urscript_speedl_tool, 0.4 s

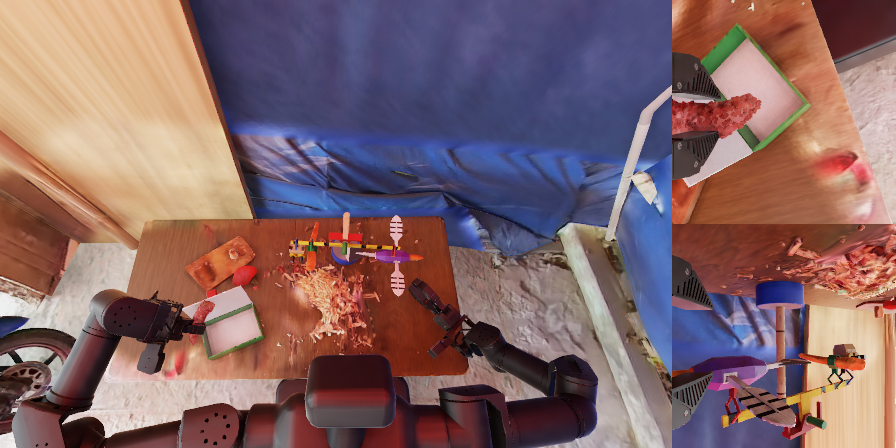R 249 1151 340, -66 -1 75, 2 -100 0, 61. L -434 1061 190, 8 98 17, -95 2 31, 30. Camera 1268, -1 90 44, 100 1 0

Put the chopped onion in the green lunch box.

speedl(in_tool([0.000, 0.000, 0.000, 0.00, 0.00, 0.00]), a=5) # right
rq_move(109) # right
speedl(in_tool([0.043, -0.023, 0.132, 0.01, 0.08, 0.31]), a=5) # left
rq_move(255) # left
